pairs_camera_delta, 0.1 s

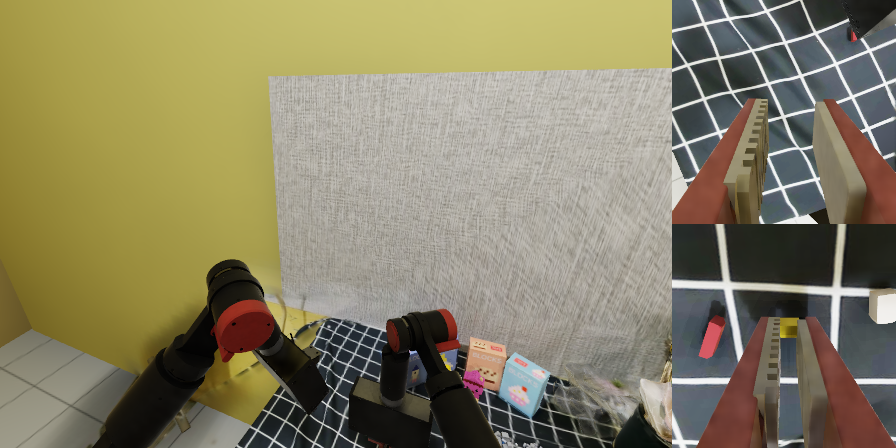R 95 442 605, 0 92 38, 92 15 -36, 6. L -53 294 549, 25 78 58, 68 28 -67, 17. Base. Camera 663, 0 -92 -38

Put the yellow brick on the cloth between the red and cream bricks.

R: position x=+0 y=+4 z=+2 grip=-6 | L: rotation rx=+0.1 ry=-0.1 rz=+0.0 grip=-2 | base forward=+0 left=+0 turn_left=+0.0
